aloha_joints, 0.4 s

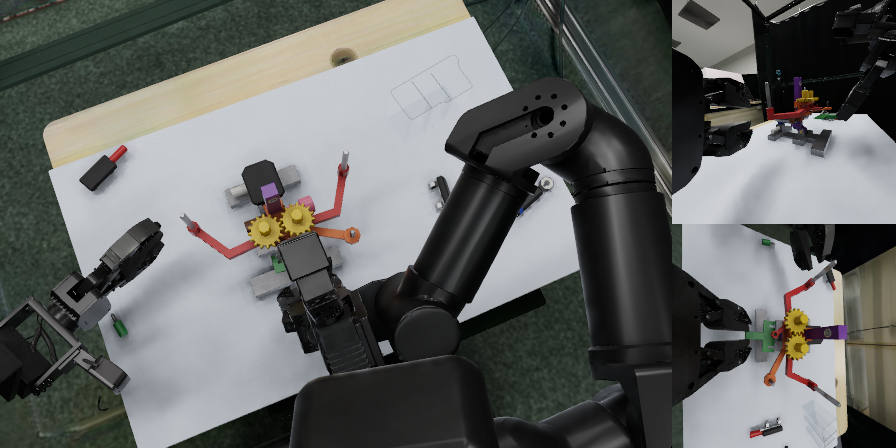R joints -101 -18 124 -144 -137 -45 -84, 308 4 91, 50 2 -87, 0 -100 -2, 16. L joints -64 73 -92 -92 -38 -33 29, 464 179 118, 45 -88 -16, -3 17 -99, 26. Camera 131 40 1046, 25 -12 -96, -39 -92 1
[-1.125, 1.267, -1.598, -1.600, -0.662, -0.584, 0.511, 0.31, -1.769, -0.314, 2.165, -2.512, -2.385, -0.794, -1.469, 0.19]

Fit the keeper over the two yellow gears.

[-1.125, 1.267, -1.598, -1.600, -0.662, -0.584, 0.511, 0.32, -1.823, -0.310, 2.173, -2.505, -2.442, -0.787, -1.420, 0.00]
